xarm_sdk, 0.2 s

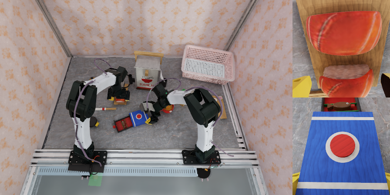R 240 2 27, -26 72 -64, 94 33 0, 78. L 350 162 36, 1 0 -100, -4 -100 0, 80. Camera -165 -1 939, 50 -1 -86, 0 -100 1
right.set_servo_cartesian([239.6, 1.7, 27.0, -179.8, -50.0, 109.4])
right.set_gripper_position(714)
left.set_servo_cartesian([349.6, 162.2, 36.3, 179.9, -0.5, -2.3])
left.set_gripper_position(730)

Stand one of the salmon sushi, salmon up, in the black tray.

right.set_servo_cartesian([239.6, 1.7, 27.1, -179.9, -50.0, 109.5])
right.set_gripper_position(630)
left.set_servo_cartesian([349.1, 161.4, 36.2, 179.8, -0.5, -1.2])
left.set_gripper_position(743)
